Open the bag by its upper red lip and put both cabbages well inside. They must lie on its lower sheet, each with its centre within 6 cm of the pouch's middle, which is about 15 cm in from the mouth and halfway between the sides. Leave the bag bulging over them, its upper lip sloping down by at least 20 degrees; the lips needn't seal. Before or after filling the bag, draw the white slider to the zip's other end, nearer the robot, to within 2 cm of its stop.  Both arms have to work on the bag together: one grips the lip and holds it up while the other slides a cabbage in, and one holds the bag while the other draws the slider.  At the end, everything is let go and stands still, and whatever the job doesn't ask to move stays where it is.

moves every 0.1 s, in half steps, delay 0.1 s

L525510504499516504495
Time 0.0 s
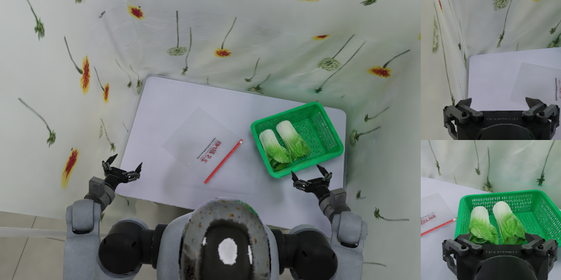C571 R588774321481559579597502523102e577733175 L423772331526557578595500468102e410724183

L550520508497532507495
L560526509497538507492
L558528507497536509494e413480552
L558528507497536509491e412478561
L558530507497536507494
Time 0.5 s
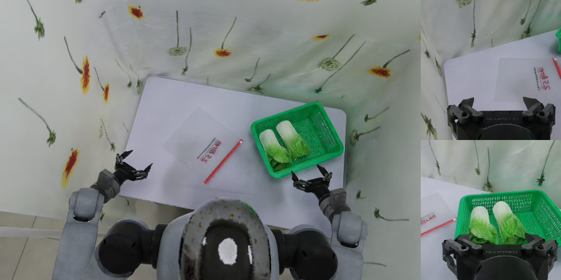C571 R588774321481559579597502523102e577733175 L437777332545561566580506440092e393721195

L556530507497536507491
L556528507497538509494
L558526509497538509491e429484598
L556528509497536509494
L556528507497536507491
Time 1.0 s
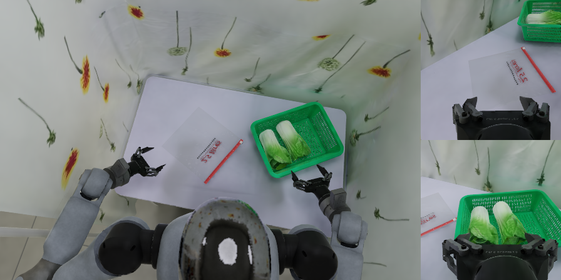C571 R588774321481559579597502523102e577733175 L453784335560566546555509417080e375718217

L556528507497538509494
L554528508497538509491
L554528508497536509494
L554530508495536509491
L554528510497536509494
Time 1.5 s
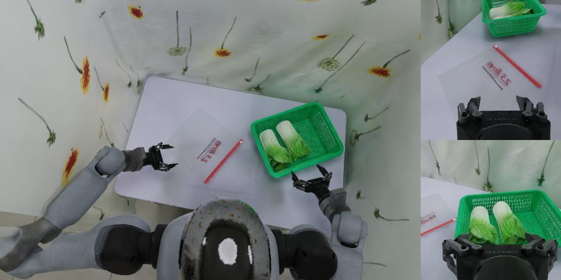C571 R588774321481559579597502523102e577733175 L468791336567571522522509403068e368718246

L553528512497536509492
L556526511497536507494
L555524514497536509491
L555526514497536509494
L557526513497536507491
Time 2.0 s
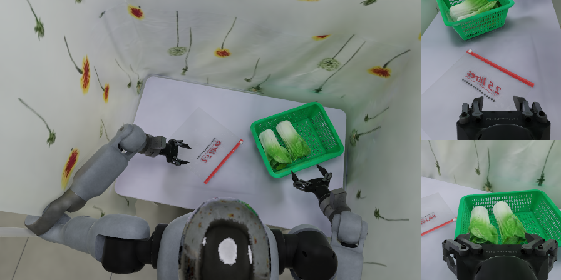C571 R588774321481559579597502523102e577733175 L483797337564577498487508401056e378733270

L556528511497534507494
L555526514497534509491
L555526512497536509494e560504600
L530516509499520504500e527482569
L521518507497518507494
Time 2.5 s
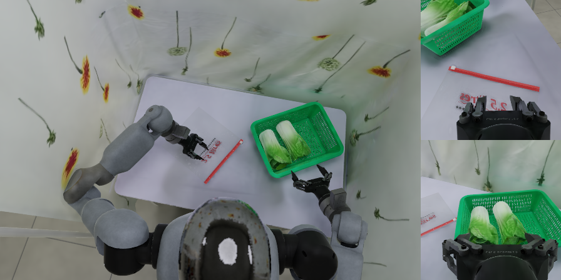C571 R588774321481559579597502523102e577733175 L497802339556580478459505409046e393739291

L527520506497522509495
L538514508499522504500
L515512506498512502500e513472544
L509512507499508504494e505464544
L507512507501512506494
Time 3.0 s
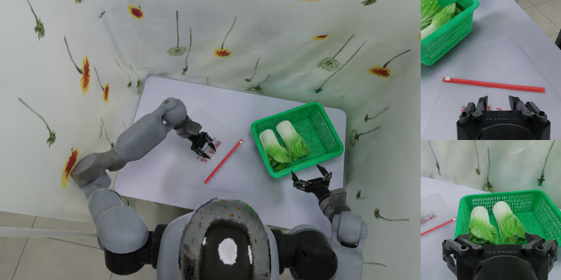C571 R588774321481559579597502523102e577733175 L502806341549582469445501416040e401736303

L517510503500512502500
L512510502498510502500
L509508503499508504500e510470535
L509506505500506502500e506462538
L505506507501506504500
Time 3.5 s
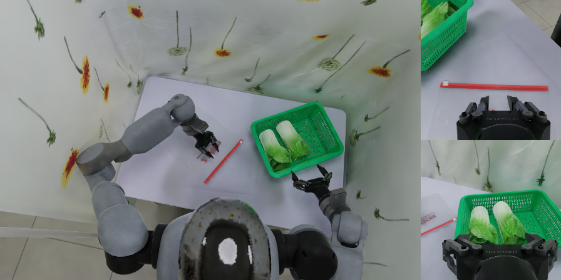C571 R588774321481559579597502523102e577733175 L507807341545582465438501422036e405732310

L507508503499506504500
L508504501500506500500
Le498478514
L496504501e496478513
L494502503
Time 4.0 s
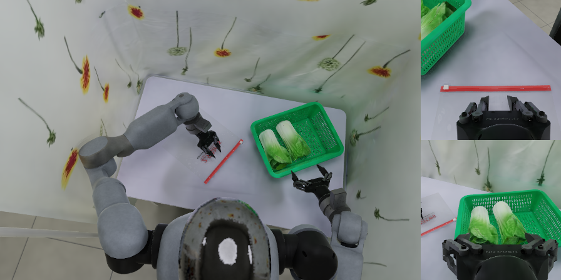C571 R588774321481559579597502523102e577733175 L508808341543582463435500424036e407729314

hold
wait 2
L508514497
L515526494
L516530487498502502500
L511520490e510488515
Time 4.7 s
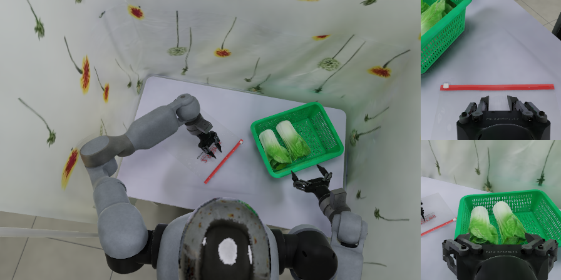C571 R588774321481559579597502523102e577733175 L509812340542583463435499424036e408729315

L508516497e504484515
L504516499
L503516495
L505512495
L503514495
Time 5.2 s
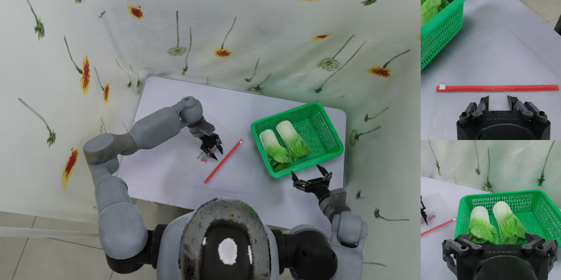C571 R588774321481559579597502523102e577733175 L511815340542583463435499424036e410728316

L504514497e504488510
L501516496e502486510
L500512500
L500508500
L498508500
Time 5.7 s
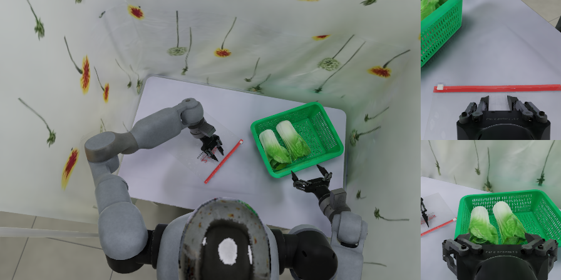C571 R588774321481559579597502523102e579733176 L511817339542582462435499424036e410727317

L498508498
L498508498
L498508498
L498508498
L498506498
L498506498
R472502513495492497489 L498506498
R445506523489484494489 L498506498
R428498534491478493492e594506542 L500506498
R455496523495486497500e571492527 L500506498
R453500520493486495489 L498506498500500500464
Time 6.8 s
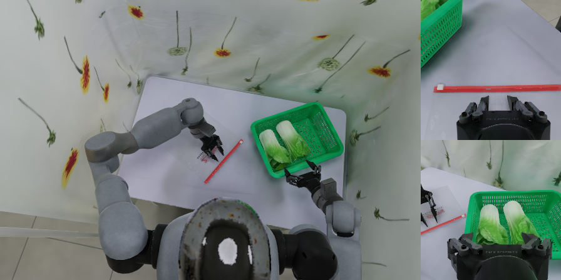C571 R578775325475565572594500533092e595730184 L511817339542582462435499424036e410727318

R441506524489482494489 L498506498500500500465e499488508
R424510520486474490492 L498506498500500502476e500486510
R453510510491484493500e621422584 L494506501500500502492
R453506512491484493489e596438596 L496506499500500502492
R442510519489482492489 L498506498500500500492
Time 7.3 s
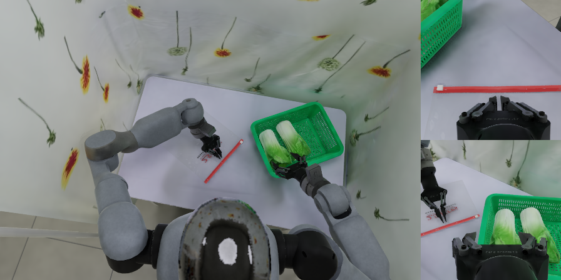C571 R565776331469572563590500544079e626714203 L512817339543582462435499424009e410725318

R434504529490476489492 L498506498
R460504518493484495500e559440614 L498506498
R467506521493486493488e537464607 L498506498
R451516526489482492488 L498506498e499488508
R439510538490478489492e523462669 L498504498e499486508
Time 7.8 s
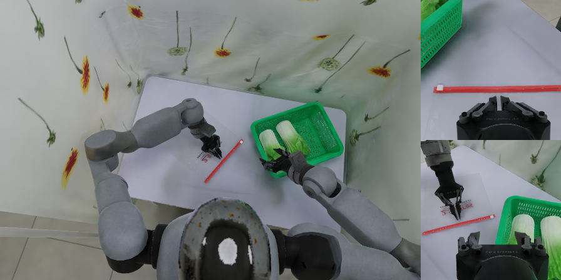C571 R552778335464578552582500557061e641704232 L512817339543582462435500424009e410725319

R441520546488474486489e512446690 L496502499500498502492
R440530554485470482490e500428717 L494500499500494502492
R447536561484468478493e489416723 L494498499500494500492
R454550570486460474494e474408733 L494498499500490500492
R464560581489456469495e460402733 L496498499500484500492
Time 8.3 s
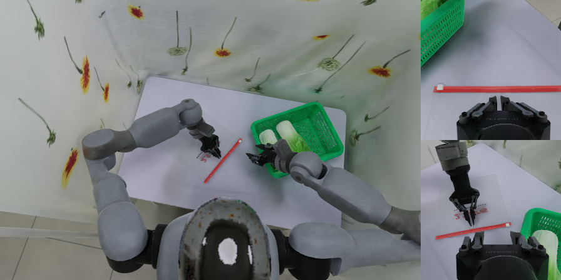C571 R537781341456580541573506568049e640702259 L510817340544583465439499421009e408723318

R484558577491458467500e455402702 L498498498500486498492
R499562581495462468494e445414673 L497498496498484498492
R503556581498468476495e442440633 L496498499498480500492
R495546556498476486500 L496498499500482500492
R487546547496478490494 L497498496500482498492
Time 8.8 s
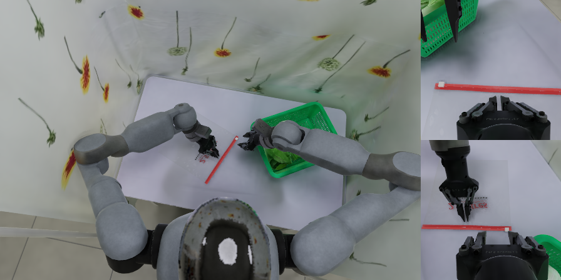C571 R531794355461589524550499587042e630690293 L509817341549583473452499412009e402724314

R481548548497478492495 L495498497500480498492
R483546547497480492500e437474577 L495498497500482498492
R494526527499490494500e456464552 L499498496498490498492
R500520526501490494495 L501498496498494500492
R494524523497488496495 L500498498500492500492
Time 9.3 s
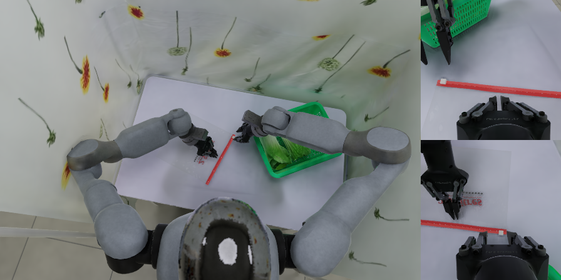C571 R526803363462591515536499593036e618686309 L508817341552583479464499407009e397724310

R492524526497490496500 L500498498500492498492
R495520521499492496500e457478535 L500498498498494498492
R496520513499492496500e459474533 L502498498500494500492
R500514514499492496500 L502498498
R498510514 L502498498500498498492
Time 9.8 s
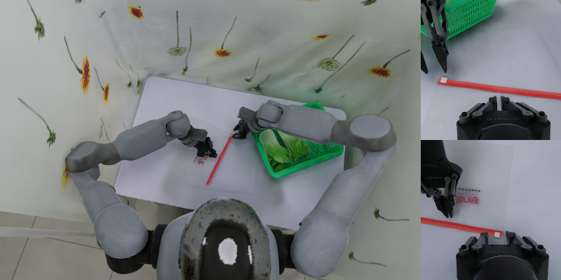C571 R524808367463592510528500596033e609683316 L507817341553583482469500405009e396725309

R500510512500496498500 L500498498498496498492
R497510507499494496500e473486519
R499508504e476482516 L500502500500494500492
R501500506 L498506500500490500492
R503500504 L498506500500494500492
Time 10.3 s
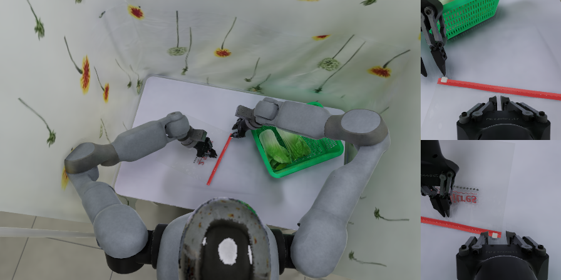C571 R524809368464593509525500597033e605682319 L507817341554583484473499404009e395725308

L498506498
L498504498
L498504498
L498506498
L498506498
L498504498
L498504498
R501516496497514494500 L498506498
R503528491496524488500 L498506498
R495524483495514493500 L498504498
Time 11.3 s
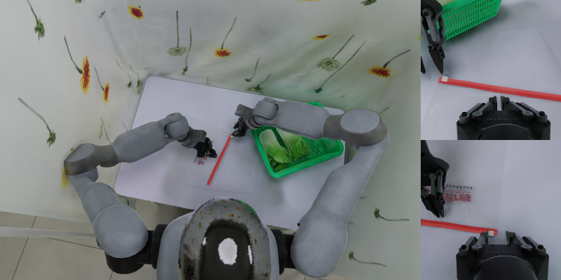C571 R525812369470595512535499594033e604682320 L507817341554583485474499404009e395725307

R492520485495510495500e474492516 L498504498
R499520494497512494500e469484519 L498506498
R503518495499508494500 L498506498
R506514497499506494500 L498504498
R501514496e474488512 L498504498
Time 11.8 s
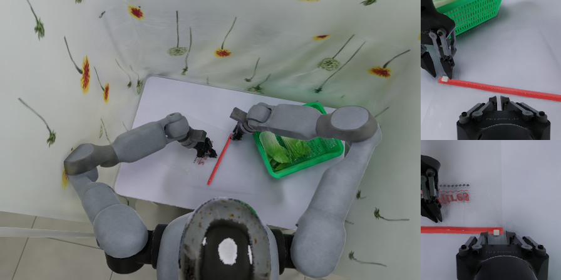C571 R525816367475596512543500590033e599682323 L507817341554583485474499404009e395725307

R497516496e470484515 L498504498
R505514503 L498506498
R505512503 L498506498
R506512499 L498504498
R505512495e485490506 L498504498
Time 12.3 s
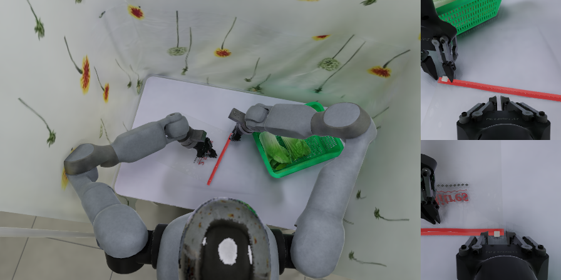C571 R523818367475596512543500590033e595680324 L507817341554583485474499404009e395725307

R505510495e485490506 L498504498
R507510495 L498506498
R507510495 L498504498
R507510493 L498504498
R507510493 L498504498
R507510495 L498504498
R507510495 L498504498
R507504493 L498506498
R507498493 L498506498
R507500495500500498467 L498504498
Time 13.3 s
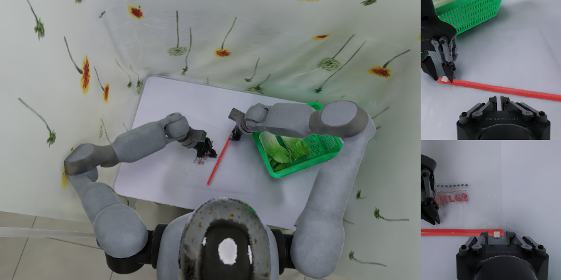C571 R523818367475596512543500591033e593679325 L507817341554583485474499404009e395725307

R505502495500502500467e494492501 L498504498
R504502497498502500479e494494501 L498506498
R502500498498500498491 L498506498
R502500498500500500491 L498506498
R502500498500500500491 L498506498
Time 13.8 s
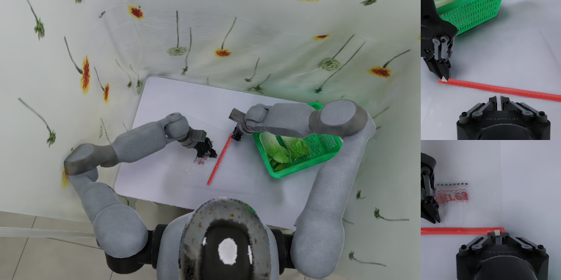C571 R524818367475596512543500590011e593678325 L507817341554583485474499404009e395725308

L498506498500512500492
L498506498500524500492
R493500483 L496508499500524502492
R485500468501500504491e498492500 L496512501500520502492
R473500444504498510491e513496494 L496512501500510502492
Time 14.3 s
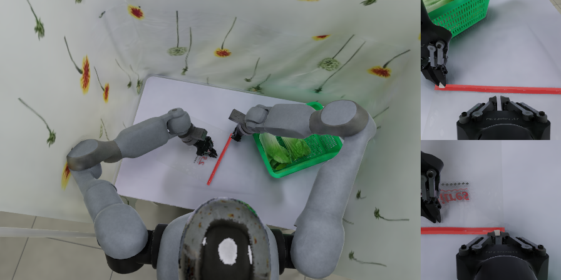C571 R523818365475596513544499590011e594678325 L507817341552582476458500409009e398724311

R467502430504498514491 L494512501
R461500421504498515491 L494510501
R471500444502498510491 L494510501
R470502440497498505491 L494510501
R468502436 L494510501
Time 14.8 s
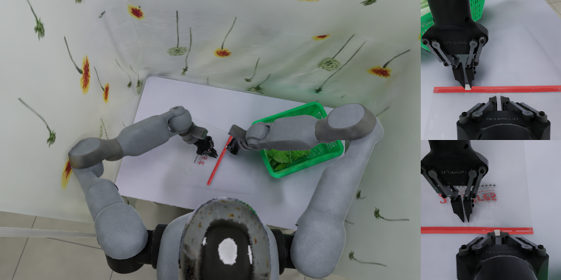C571 R517818352468593517543498590011e598679323 L507817341551582475457500410009e399724312

R459500421e510526496 L496510501
R471500444e508522497 L496510501
R470500442 L494510501
R468500436 L494510501
R461500423 L494510501
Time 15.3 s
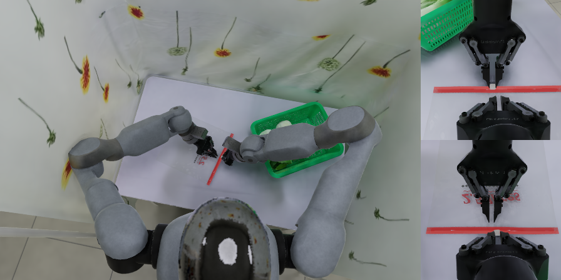C571 R511818339468593517544498590011e598683323 L508817341551582475457500410009e399724312

R459500421 L494510501
R462502425 L494510501
R465500431e494532503 L496510501
R477500455e498524500 L496510501
R480500463 L494510501
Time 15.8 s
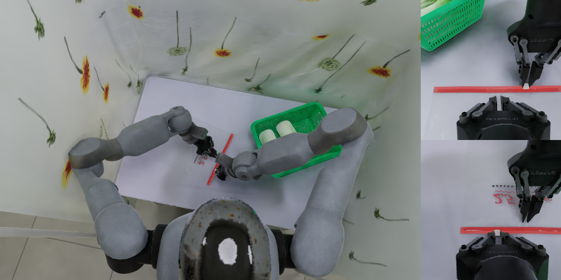C571 R504818325467593516543499590011e596688324 L508817341551582475457500410009e399724312

R482500466 L494510501
R480500463 L494510501
R483500468 L494510501
R486500474 L494510501
R486500478 L494510501
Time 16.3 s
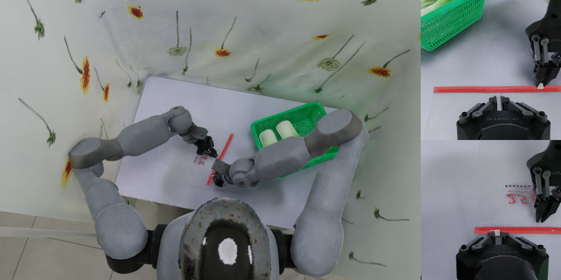C571 R502818319467593517543499590011e595691324 L508817341551582475457500410009e399724312

R488500478 L494510501
R489500480 L494510501
R489500480 L496510501
R489500482 L496510501
R492500485 L494510501
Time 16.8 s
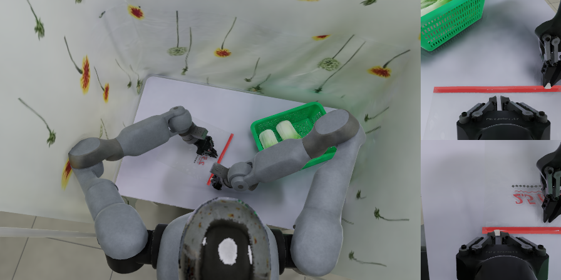C571 R500818316467593516543499590011e594692325 L508817341551582475457500410009e399724312

R494500489 L494510501
R495500493 L494510501
R495500493 L494510501
R495500493 L494510501
R495500495 L494510501
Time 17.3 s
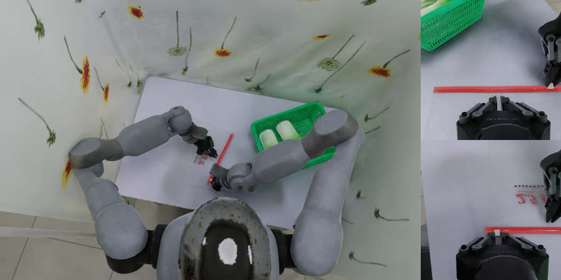C571 R500818315467593516543500590011e593693325 L508817341551582475457500410009e399724312

L494510501
L494510501
L496510501
L496510501
R498500502500500502515 L494510501
R498500502500500502515 L494510501
R500502502500502500512 L494510501
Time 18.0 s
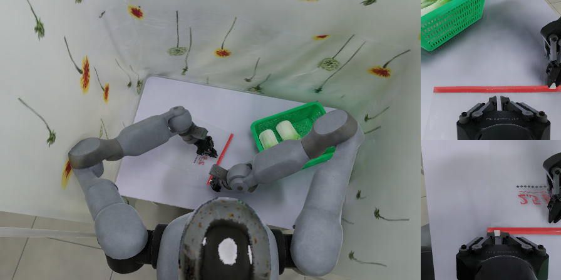C571 R499818315466593515542500591021e593693325 L508817341551582475457500410009e399724312

R503502504 L494510501
L494510501
L494510501
L494510501
R505470505502502502500 L494510501
R509442509503504504500 L496510501
R508426511503504506500 L496510501
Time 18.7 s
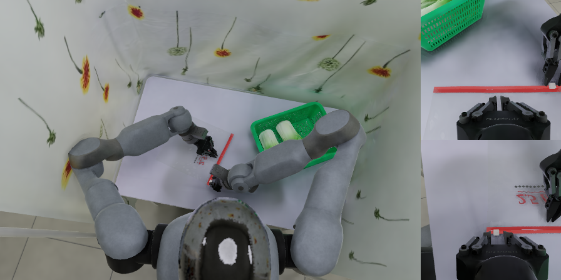C571 R500813315466592517545500589024e597690323 L508817341551582475457500410009e399724312

R513426516505506507511 L494510501
R518428521508508511511 L494510501
R520430521506510511508e568470457 L494510501
R542430524506514513510e592472431 L492484501494500489492
R561428529507518517509 L492456501488502476492
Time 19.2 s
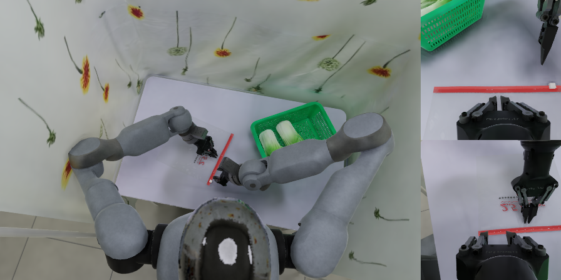C571 R506795321459588525552500585037e612681312 L508817340554580473456500410009e398724311

R573452523503518516512 L489448510486500476492
R570476517500516512508 L494450513491498479492
R569486515500514510500 L495456507491500479492
R569488515502514510507e568508392 L491460506491498479492
R572490517500516510506e563514385 L491462509493494479492
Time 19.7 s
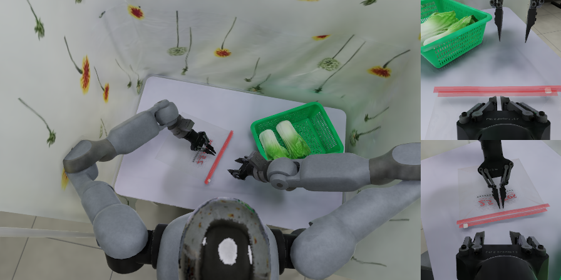C571 R524788327453582532563505578050e633677288 L505804341568564465455499411009e394724307

R569492513498516511500 L489464508493494479492
R572492519501516508507 L489464506491496479492e489512480
R574492521501514508506 L487464508491494479492
R572494519500514510500 L487464510493492479492
R574494523502516510507e517526390 L485464508493494479492
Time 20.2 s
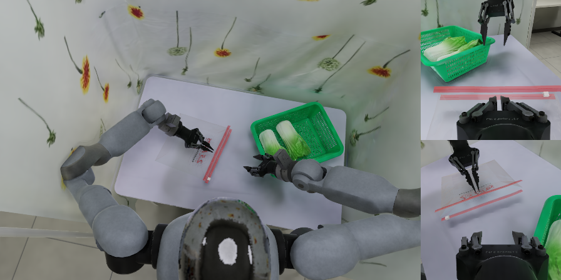C571 R541787330450578537571512570059e643680260 L502795342581547465460500409009e391726303

R574492521501516508506e511530393 L485462506493496479492
R572492521499516508500 L485464508493494479492
R572492521500516510507 L485464510491494479492
R574492523502516510507 L485466508491494479492
R574490523502514510505 L485464510493494479492
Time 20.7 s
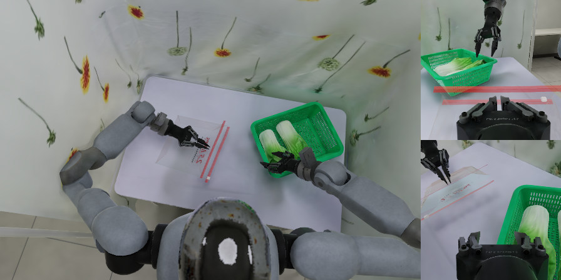C571 R559785333448574543578519560070e644686238 L498786343589528465463500407009e389727300

R574490523502514510507 L485464508493494479492e495496497
R577490524501516508506 L483464511493494479492e496494499
R574490523501516508500 L483468507493496481492
R573490523502514510507e494498475 L485466508491494481492
R574490523502514510506e495492483 L485466508491494479492
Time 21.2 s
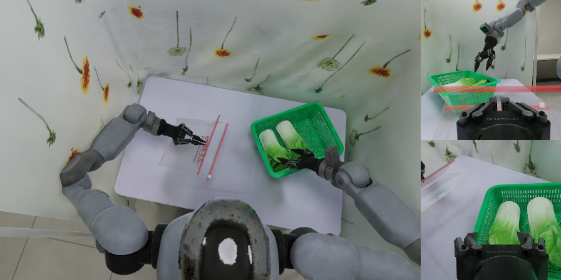C571 R577783338447569549582527551078e642689226 L494777345594508467467499405009e389728298

R570496517501514506500 L487466508493494481492
R546498511501510504500 L493478507496496488492
R534496509501506504507 L499490504
R534494509501506506506 L501494504
R534494511501508504500 L502494502
